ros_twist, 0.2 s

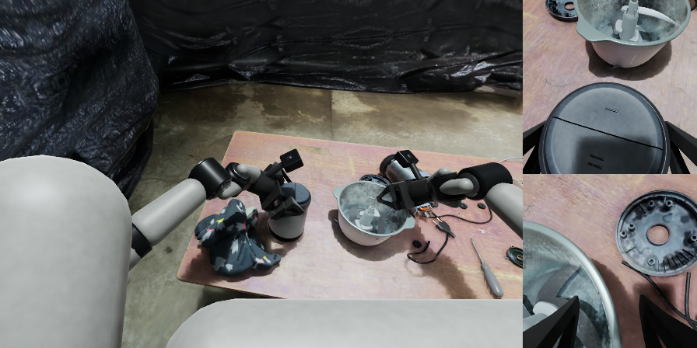R 519 -296 73, 47 36 -80, 38 -90 -19, 49. L 472 -26 127, 10 -78 -62, -98 -18 6, 89. Base. Camera 64 59 636, 70 0 -72, 0 -100 1

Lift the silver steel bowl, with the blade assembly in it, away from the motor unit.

right_twist: {linear: {x: 0.000, y: 0.000, z: 0.000}, angular: {x: 0.00, y: 0.00, z: 0.00}}
right_gripper: {position: 0.049}
left_twist: {linear: {x: 0.006, y: -0.003, z: 0.004}, angular: {x: 0.01, y: -0.02, z: 0.01}}
left_gripper: {position: 0.090}
cmd_vel: {linear: {x: 0.000, y: 0.000}, angular: {z: 0.00}}
